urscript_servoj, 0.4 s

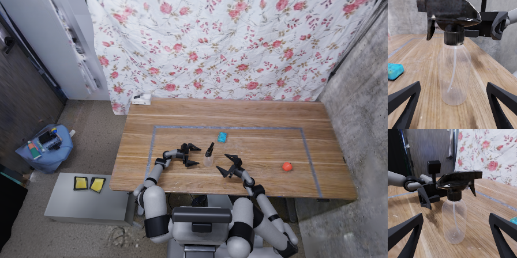R joints 31 59 5 -129 40 -14 -37, 399 -128 137, 56 83 0, 83 -56 1, 89. L joints -14 21 -24 -66 26 -24 -84, 455 8 80, -11 -99 -2, -99 11 0, 89. Camera -148 17 1298, 55 2 -83, 3 -100 0
servoj([0.5390, 1.0328, 0.0893, -2.2478, 0.6971, -0.2404, -0.6525]) # right
rq_move(2) # right
servoj([-0.2438, 0.3581, -0.4110, -1.1572, 0.4585, -0.4180, -1.4723]) # left
rq_move(3) # left

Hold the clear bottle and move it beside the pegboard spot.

rq_move(9) # right
servoj([-0.2198, 0.2645, -0.4701, -1.1622, 0.3707, -0.4133, -1.3576]) # left
rq_move(12) # left
